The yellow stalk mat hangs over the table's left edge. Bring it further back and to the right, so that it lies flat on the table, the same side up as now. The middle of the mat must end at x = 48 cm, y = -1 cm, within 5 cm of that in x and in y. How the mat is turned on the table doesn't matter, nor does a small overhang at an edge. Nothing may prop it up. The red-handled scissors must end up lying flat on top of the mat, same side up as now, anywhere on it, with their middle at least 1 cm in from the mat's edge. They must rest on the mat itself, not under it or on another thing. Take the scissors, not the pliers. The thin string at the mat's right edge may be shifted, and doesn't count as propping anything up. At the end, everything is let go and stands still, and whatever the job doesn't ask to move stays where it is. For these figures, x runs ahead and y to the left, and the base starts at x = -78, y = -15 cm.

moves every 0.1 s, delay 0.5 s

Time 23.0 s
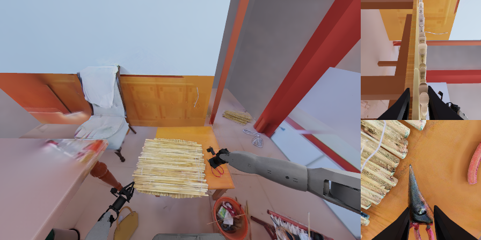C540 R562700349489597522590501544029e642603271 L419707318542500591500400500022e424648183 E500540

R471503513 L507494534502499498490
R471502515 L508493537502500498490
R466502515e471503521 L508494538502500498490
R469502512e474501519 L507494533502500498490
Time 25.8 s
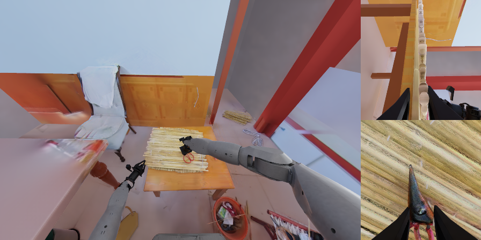C540 R510701373489597522590500544029e595609298 L426707357542500591500400500022e430654217 E500540

L501502500
hold
hold
L500502500
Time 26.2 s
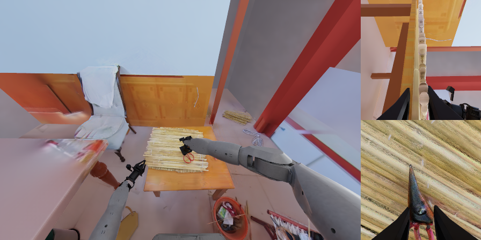C540 R510701373489597522590500544029e595609298 L427707357542500591500400500022e430654217 E500540

L500502500
hold
R500508500
R500515500
R500516500
R500513499
R500510497499500500516 L500502500500500500525
R500505499500500500516 L500501500500500500525
R500503499500500500515 L500501500500500501523
R499503499 L499502499500500501505
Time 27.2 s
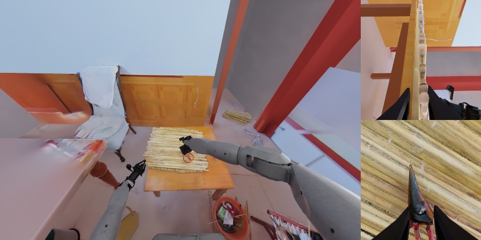C540 R510702375488597523590500544029e594609298 L427707357542500591500400500022e430654217 E500540

R500503499 L498503498
R499503499 L498503498
R500503499 L499502499
R501489499500500500505 L494502493500496500500
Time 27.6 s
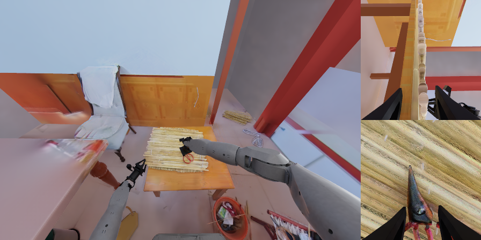C540 R510704374488597523590501544043e593610298 L427707358542499591500400500045e430654217 E500540

R502475499500500500505 L488502486500491500500
R511470493502500501515 L485504478500488500510
R521471493505500503513 L487508475499489499510
R531480493506501502507 L491508477499490499506
R527489495504501501500 L494505485499493500500
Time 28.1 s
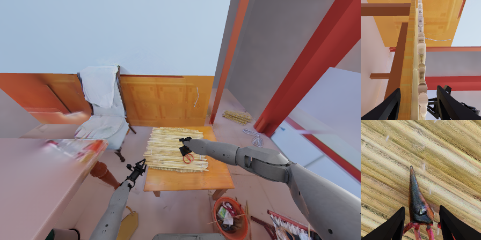C540 R510704374489597523590500544045e595610298 L427707358541500591501400499045e431654215 E500540

R521494494503501501510 L495502489500495500505
R516495494503501501510 L494502492500495500505
R511495492502500501507 L493501493500495499500
R509496493502500501500 L497502493500496499500
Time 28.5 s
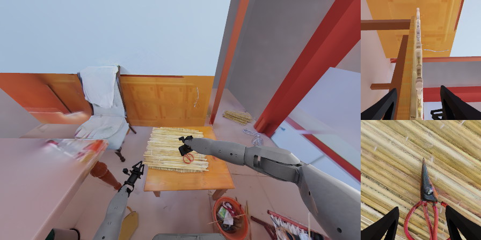C540 R512691370484595527589502545059e603607296 L421708350526500597500400500054e434655207 E500540

R510497496 L498504492
R509498497501500501500 L497504493500497500500
R510499498501500500500 L496502495
R510499498502500500500 L497501496500497500500
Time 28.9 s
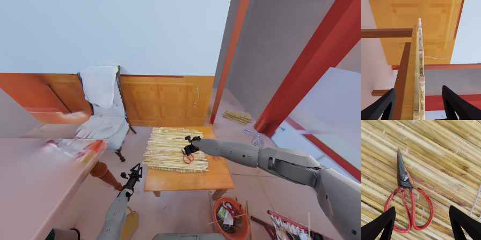C540 R520689369484594531590501544069e613605293 L419707347519499598500400499059e437656203 E500540

R509498497 L498502495
R506499497 L498503496
R504501499 L499503497
R502501501 L499502499
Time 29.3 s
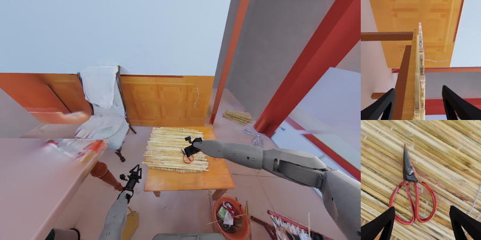C540 R521688366482593532589501545069e617604292 L417707345516499599500400499059e438656201 E500540

L499502499
L499502499
L499502499
L499502499
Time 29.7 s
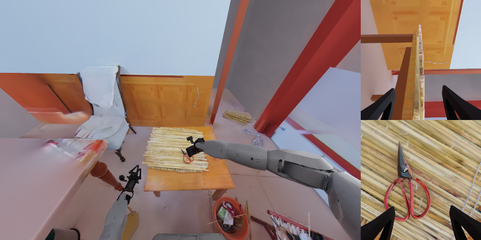C540 R523687366482592534589501545069e619604291 L417707344514499599500400499059e439656200 E500540

L500502499
L500502500
hold
hold
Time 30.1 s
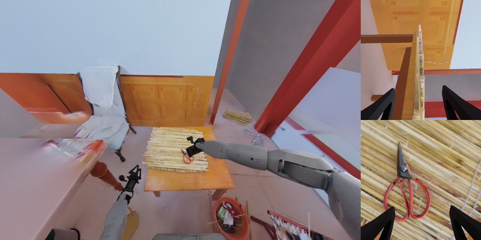C540 R523687366482593534589501545069e619604291 L417707344514499599500400499059e439656199 E500540

hold
hold
hold
hold
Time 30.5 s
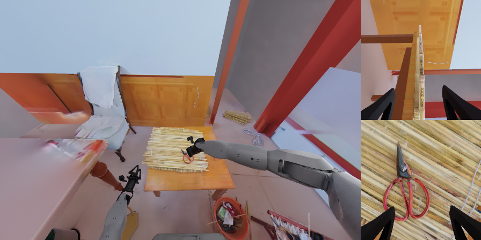C540 R523687366482593534589501545069e619604290 L417707344514499599500400499059e439656199 E500540

hold
hold
hold
hold
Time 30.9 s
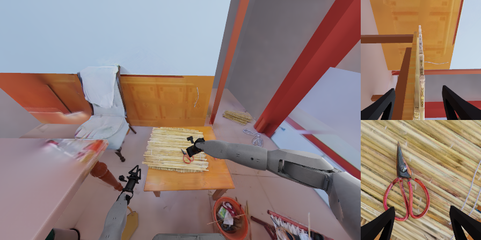C540 R523687366482593534589501545069e619604290 L417707344514499599500400499059e439656199 E500540

hold
hold
hold
R500502500
done
